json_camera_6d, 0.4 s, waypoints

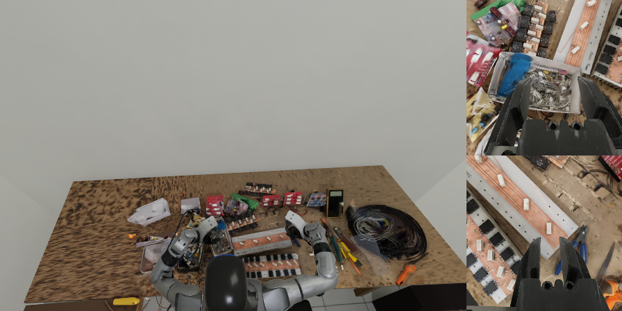R 263 362 1030, -47 31 83, 58 -60 55, 22. L -77 361 1000, 65 17 74, 52 61 -60, 54. Camera 1134, -2 -68 -74
{"right": {"position": [0.263, 0.362, 1.030], "rotation": [-0.669, -0.736, -0.100, 0.578, -0.601, 0.551], "gripper": 0.022}, "left": {"position": [-0.077, 0.361, 1.000], "rotation": [0.554, -0.774, -0.306, 0.520, 0.609, -0.599], "gripper": 0.054}}

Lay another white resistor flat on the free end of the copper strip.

{"done": true}
